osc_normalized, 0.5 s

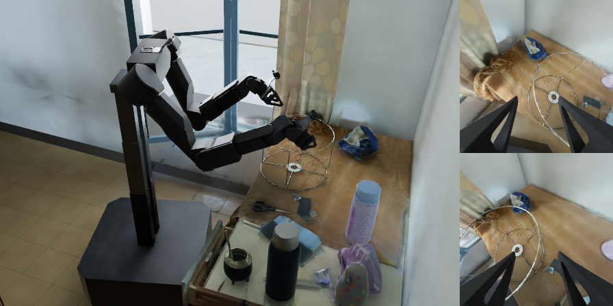R 756 -155 281, 62 49 -62, 49 -85 -18, 70. L 638 148 282, 79 6 -61, 22 -96 18, 69. Base. Camera 571 -1630 1210, -7 82 -56, 100 9 0

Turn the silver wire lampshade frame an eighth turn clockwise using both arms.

[0.000, 0.000, 0.000, 0.000, 0.000, 0.000, -0.41, 0.000, 0.000, 0.000, 0.000, 0.000, 0.000, -0.41, 0.056, 0.008, 0.000]
